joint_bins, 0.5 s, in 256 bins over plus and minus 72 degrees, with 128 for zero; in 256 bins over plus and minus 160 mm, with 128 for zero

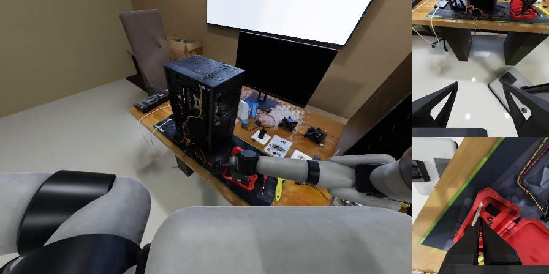R joints -31 36 -73 -113 -35 68 -59, 399 -79 29, 8 -5 -100, 100 1 8, 4. L joints 23 117 -55 -105 46 -64 -6, 200 397 87, 63 -48 -61, -61 -80 0, 89. Torso joints 658. Base. Camera 62 61 634, 70 0 -72, 0 -100 0

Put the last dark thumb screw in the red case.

128 128 128 129 128 128 128 0 128 128 128 128 128 128 128 255 128 128 128 128
